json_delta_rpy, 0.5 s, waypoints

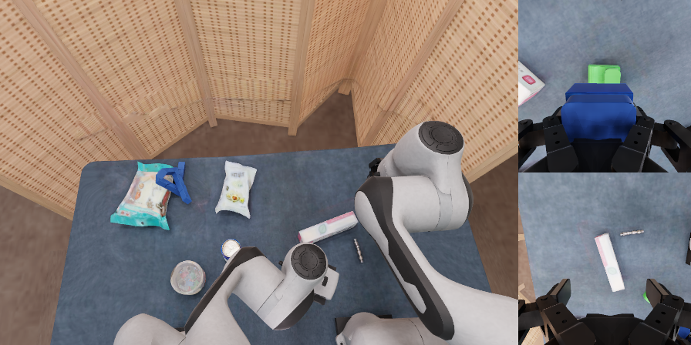R 337 -239 339, 4 1 -100, -100 0 -4, 85. L 169 -35 159, 0 0 -100, -89 45 0, 61. Camera 78 54 1122, 40 -1 -91, -5 -100 -1

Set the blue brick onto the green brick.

{"left": {"position": {"x": -7.3, "y": -9.0, "z": -38.9}, "rotation": {"roll": -0.1, "pitch": 0.3, "yaw": -0.5}, "grip": 0.25}}
